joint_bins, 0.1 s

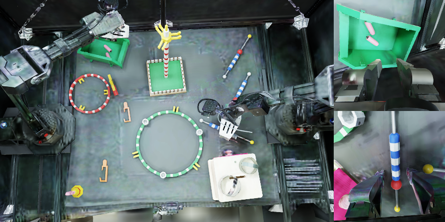R joints -7 -2 54 27 34 0, -29 -222 26, -25 8 -97, 86 -45 -26, 36. L joints 41 16 2 28 80 -54, 331 244 132, 27 40 -87, -1 91 42, 25. Camera -165 19 1052, 21 -1 -98, -4 -100 0

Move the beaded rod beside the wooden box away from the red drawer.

128 129 128 129 127 127 160 128 128 128 128 128 128 109
